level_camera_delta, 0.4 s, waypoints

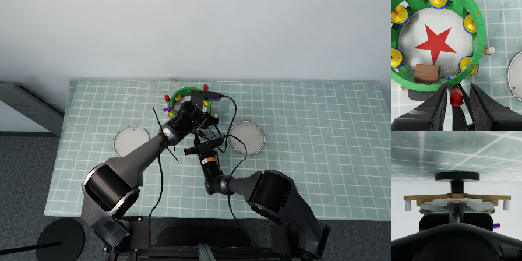R 8 784 324, -28 24 93, -96 0 -29, 8. L 9 708 338, 7 92 38, 99 -2 -13, 27. Camera 851, 0 92 39, 100 0 0

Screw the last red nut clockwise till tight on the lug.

R500500500500500500492 L494501500500460503500
